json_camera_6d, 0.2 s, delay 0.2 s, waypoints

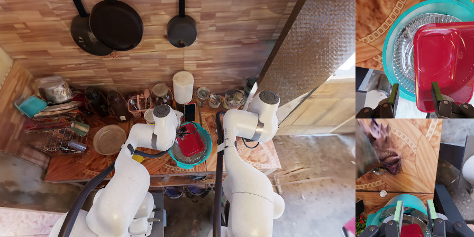R 336 83 941, 5 46 89, 11 88 -46, 40. L -5 119 1018, 16 44 88, 91 -40 3, 53. Camera 1210, -2 -49 -87
{"right": {"position": [0.336, 0.083, 0.941], "rotation": [0.992, -0.123, 0.002, 0.110, 0.881, -0.461], "gripper": 0.040}, "left": {"position": [-0.005, 0.119, 1.018], "rotation": [-0.370, -0.802, 0.469, 0.914, -0.404, 0.031], "gripper": 0.053}}

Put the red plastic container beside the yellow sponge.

{"right": {"position": [0.330, 0.081, 0.937], "rotation": [0.999, -0.051, -0.006, 0.041, 0.869, -0.494], "gripper": 0.040}, "left": {"position": [-0.005, 0.119, 1.018], "rotation": [-0.373, -0.801, 0.467, 0.914, -0.405, 0.035], "gripper": 0.053}}
